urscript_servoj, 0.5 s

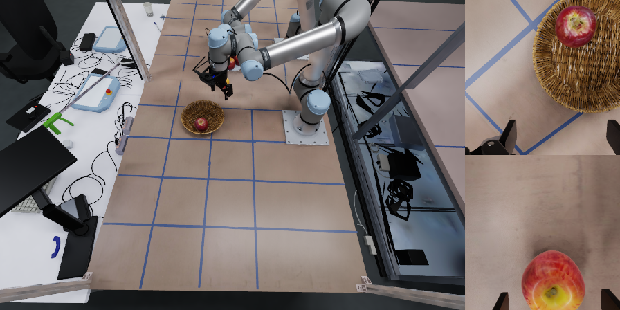R joints 119 -60 94 -124 -91 32, 496 51 69, 0 -1 -100, -5 -100 1, 88. L joints -77 -91 -105 -72 89 -38, 506 351 224, 0 0 -100, 77 -64 0, 88. Camera 452 1122 1017, -2 -47 -88, -100 -2 3
servoj([2.0746, -1.0504, 1.6332, -2.1604, -1.5928, 0.5543]) # right
rq_move(0) # right
servoj([-1.3497, -1.5943, -1.8398, -1.2627, 1.5606, -0.6625]) # left
rq_move(0) # left

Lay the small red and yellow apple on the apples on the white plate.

servoj([2.0753, -0.9974, 1.6633, -2.2440, -1.5927, 0.5549]) # right
